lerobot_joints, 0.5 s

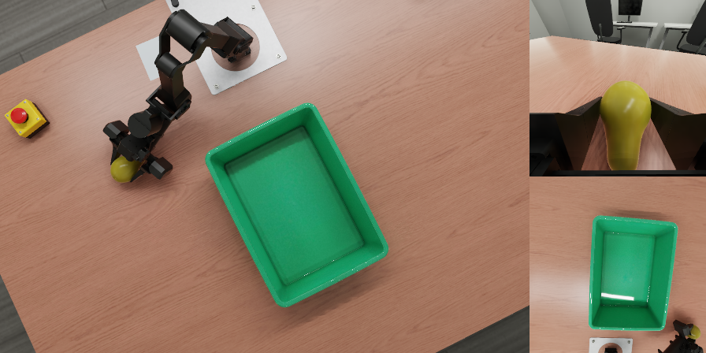R joints -67 109 29 56 0 0, 168 -392 40, 36 -84 -42, -92 -39 0, 58. Camera 427 -119 1401, -6 3 -100, 45 90 0
{"j1.pos": -66.7, "j2.pos": 109.3, "j3.pos": 29.0, "j4.pos": 55.7, "j5.pos": 0.2, "j6.pos": 0.0, "grip.pos": 68}

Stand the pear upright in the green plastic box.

{"j1.pos": -61.3, "j2.pos": 81.9, "j3.pos": 34.4, "j4.pos": 20.4, "j5.pos": -1.6, "j6.pos": 24.8, "grip.pos": 55}
